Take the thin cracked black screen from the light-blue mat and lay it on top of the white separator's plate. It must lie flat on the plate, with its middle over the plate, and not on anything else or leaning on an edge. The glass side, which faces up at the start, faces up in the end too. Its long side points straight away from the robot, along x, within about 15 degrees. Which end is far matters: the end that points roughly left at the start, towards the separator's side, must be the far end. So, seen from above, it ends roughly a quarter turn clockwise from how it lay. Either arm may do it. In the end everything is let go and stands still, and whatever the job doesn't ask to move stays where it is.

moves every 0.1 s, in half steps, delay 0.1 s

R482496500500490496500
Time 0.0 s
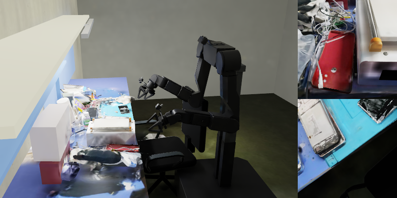C520 R487676738441580493542538582099e583676735 L499678625407535490490501600099e620676626

R464494500499480490500
R446490514503472488500e426482593
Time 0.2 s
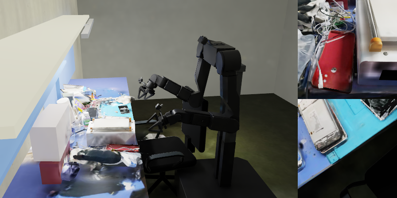C520 R486676736444582489539538584100e580675736 L499678625407535490490501600099e620676626

R443494524505468486500e424476611
R452506535514464485500
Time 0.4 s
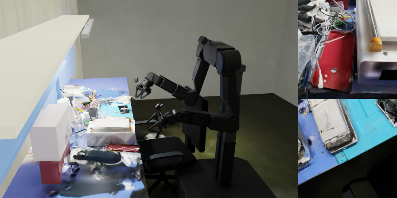C520 R481674736448584482530538588100e573673744 L499678625407535490490501600099e620676626

R455506525508466485500
R462510538518464486500e436430648
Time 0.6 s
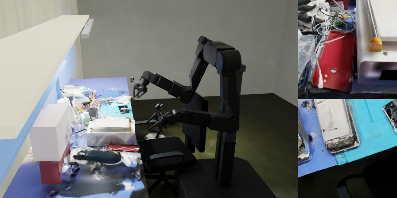C520 R477674736455586475519537591100e566669758 L499678625407535490490501600099e620676626

R463510544518466486500
R468514535514466485500
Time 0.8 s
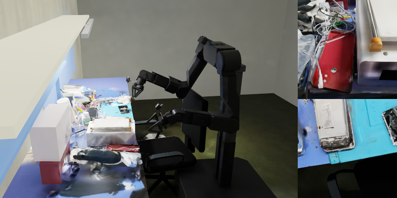C520 R473674739462589474508531595100e560663772 L499678625407535490490501600099e620676626

R468514535511468487500
R471516543513470487500
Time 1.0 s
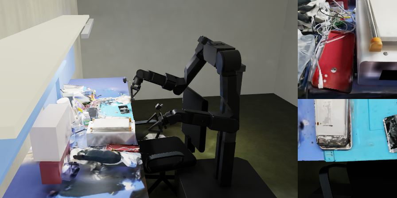C520 R470674741469591472495528596100e555657778 L499678625407535490490501600099e620676626

R473516545515468488500e456430560
R475516546515468490500e458426554
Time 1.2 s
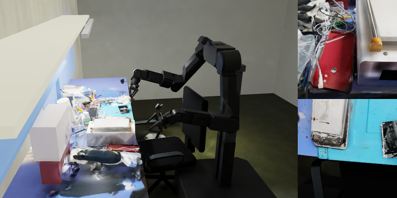C520 R468675743476593472483525595100e551651783 L499678625407535490490501600099e620676626

R474516552517470490500
R477516548515470492500
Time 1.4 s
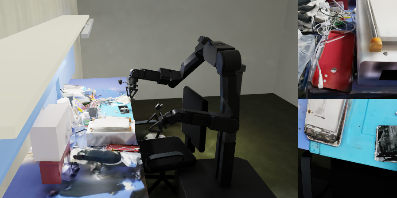C520 R466676746482595474471520593100e547645787 L499678625407535490490501600099e620676626

R478518542513470491500
R481518546515470492500e461428526
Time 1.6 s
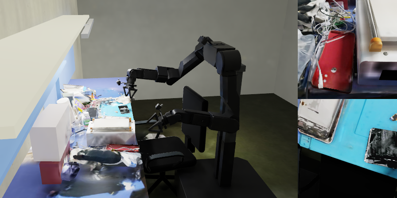C520 R463677748487596477458516589100e543640789 L499678625407535490490501600099e620676626

R481516550515472493500e459422526
R481516564523470496500
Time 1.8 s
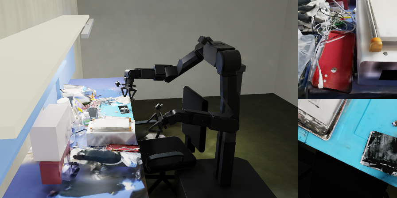C520 R462679749492597479446514583100e539634790 L499678625407535490490501600099e620676626

R482518554517472496500
R483520545515472495500
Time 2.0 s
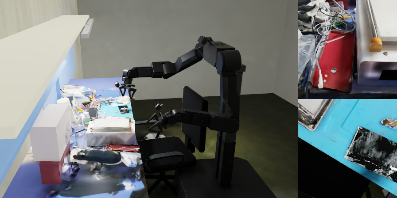C520 R460680754494599484436508576100e535628791 L499678625407535490490501600099e620676626

R483520543514472497500e465446488
R482518534512470499500e463446484
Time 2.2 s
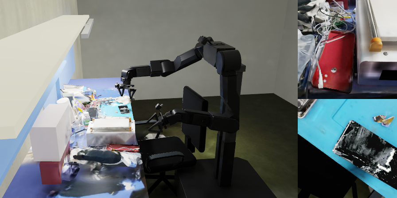C520 R458681758496599489427505568100e532623790 L499678625407535490490501600099e620676626

R486518537516468500500
R486518537514470501500
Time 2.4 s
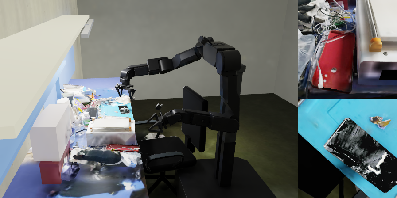C520 R457683761496600493418501558100e529618789 L499678625407535490490501600099e620676626

R487520525512468501500
R486518523512468503500
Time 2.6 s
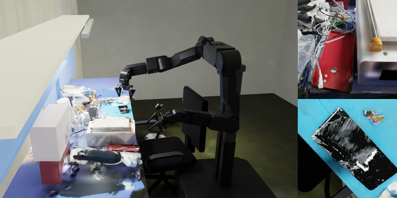C520 R455685765495600497411497546100e526615787 L499678625407535490490501600099e620676626

R486514523510468503500
R487514525512468503500
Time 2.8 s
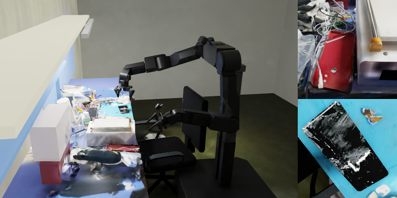C520 R454687767493600500406493534100e523611783 L499678625407535490490501600099e620676626

R487514525512468505500
R490516521509466507500
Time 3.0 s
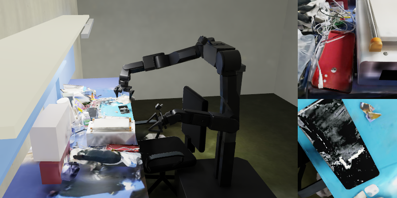C520 R452688770490599503403490521100e521608781 L499678625407535490490501600099e620676626

R492516519509466507500
R495508510508480503500
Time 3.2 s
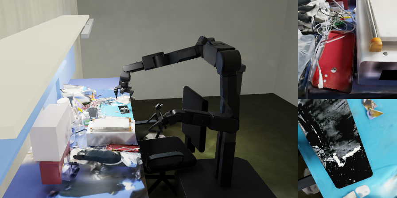C520 R452690772488599504401487509100e520606779 L499678625407535490490501600099e620676626

R494504503506480505500
R486504501501476508500
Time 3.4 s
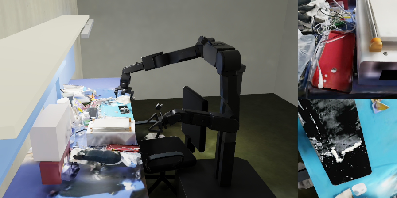C520 R451692774486599506401486502100e519605778 L499678625407535490490501600099e620676626

R491508505503476506500
R495502508504486502500
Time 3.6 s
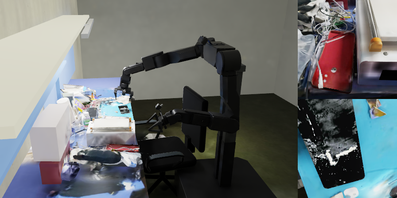C520 R450693774483598505402483493100e519605777 L499678625407535490490501600099e620676626

R497502508502486502500
R493502509503482506500
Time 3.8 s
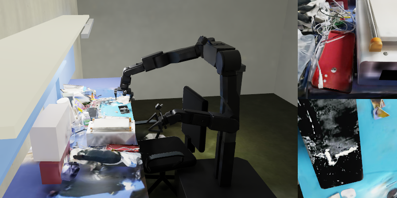C520 R450694774482598505402483488100e519605777 L499678625407535490490501600099e620676626

R495506510503482506500
R499508514502482504500
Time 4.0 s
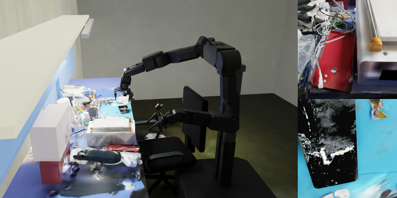C520 R448694774479598505404480482100e519605777 L499678625407535490490501600099e620676626

R502506516502490502500
R505502513
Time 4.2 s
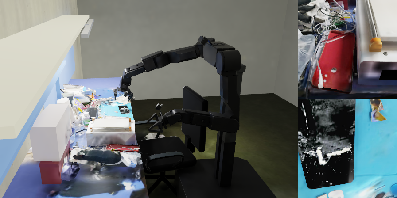C520 R448695775478597504405479476100e519605777 L499678625407535490490501600099e620676626

R505500507
R505502507
